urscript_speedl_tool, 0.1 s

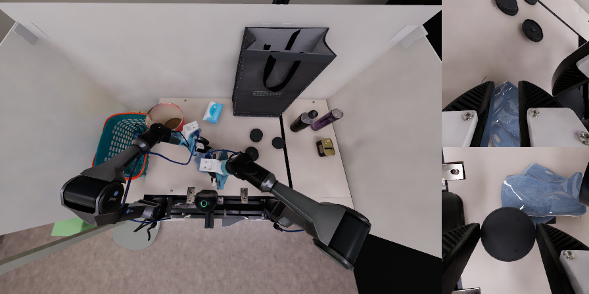R -29 604 63, -37 93 3, 12 2 99, 73. L -68 604 184, 75 66 -2, 34 -41 -85, 29. Camera 690, 0 96 28, 100 0 0

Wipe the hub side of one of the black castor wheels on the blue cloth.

speedl(in_tool([-0.019, 0.003, 0.050, 0.00, 0.00, 0.00]), a=5) # right
rq_move(106) # right
speedl(in_tool([-0.038, -0.021, 0.040, 0.00, 0.00, 0.03]), a=5) # left
rq_move(178) # left
